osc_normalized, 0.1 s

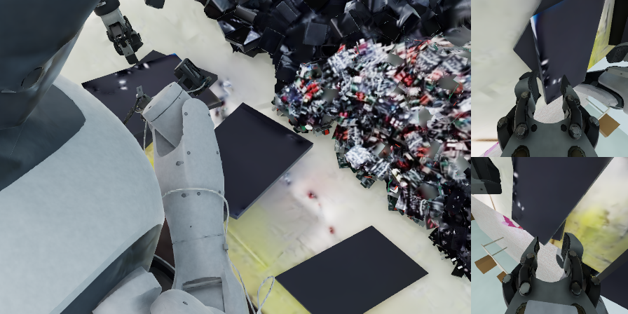R 270 191 87, 10 56 -82, 16 -83 -54, 45. L 345 357 80, -5 -49 -87, -40 -79 47, 39. Camera 37 -287 987, 30 30 -91, 71 -70 0

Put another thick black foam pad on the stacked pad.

[-0.001, 0.001, 0.007, 0.000, 0.000, 0.000, 0.27, 0.001, 0.002, 0.006, 0.000, 0.000, 0.000, 0.37]
